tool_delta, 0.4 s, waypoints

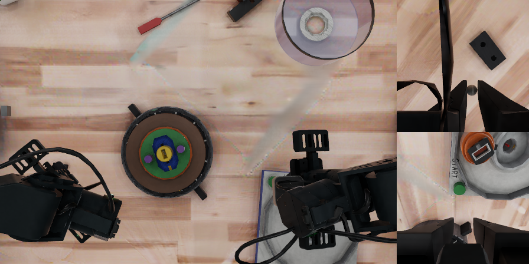R 158 726 -93, -32 94 -10, 4 -9 -100, 21. L -234 768 -97, -14 99 -3, -63 -6 77, 9. Camera 856, 0 100 0, 100 0 0

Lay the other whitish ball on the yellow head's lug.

R500500500500500500499 L412436444499466432495
